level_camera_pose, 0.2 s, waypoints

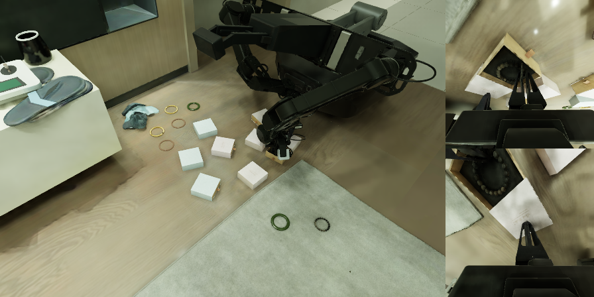R 306 897 939, -5 99 -16, -24 15 96, 0. L 223 912 853, -2 98 17, -99 0 -12, 6. Camera 948, 0 73 69, 100 0 0
R577724485495599484476515596000 L556728463498598517401500488006

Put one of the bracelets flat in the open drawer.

L556728463498598517401500488000
